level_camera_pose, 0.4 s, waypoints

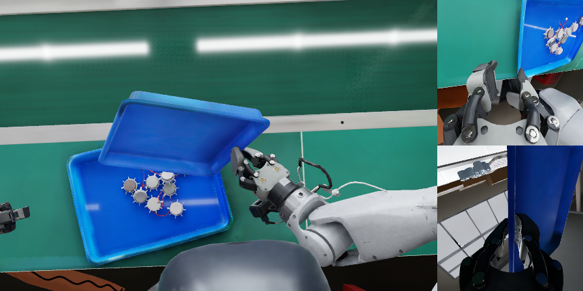R 35 1076 184, -68 28 68, -73 -35 -59, 11. L -417 1153 66, 40 88 25, 87 -45 22, 28. Camera 1294, 0 98 18, 100 0 0
R509769296432528568427465441011 L396788266540588525587455522028

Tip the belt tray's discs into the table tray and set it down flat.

R520772292440533573425443465000
